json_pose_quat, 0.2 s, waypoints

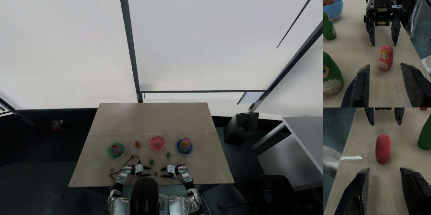R 215 -70 26, -1 93 -38, 100 0 -2, 37. L 219 17 49, 1 -98 -21, -100 -2 2, 36. Camera -46 -45 1077, 65 -2 -76, -1 -100 2
{"right": {"position": [0.215, -0.070, 0.026], "rotation": [0.401, -0.591, -0.583, -0.388], "gripper": 0.037}, "left": {"position": [0.219, 0.017, 0.049], "rotation": [0.446, 0.558, -0.542, 0.442], "gripper": 0.036}}

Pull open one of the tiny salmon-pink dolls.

{"right": {"position": [0.215, -0.055, 0.020], "rotation": [0.398, -0.592, -0.581, -0.390], "gripper": 0.036}, "left": {"position": [0.216, 0.002, 0.045], "rotation": [0.445, 0.559, -0.541, 0.443]}}
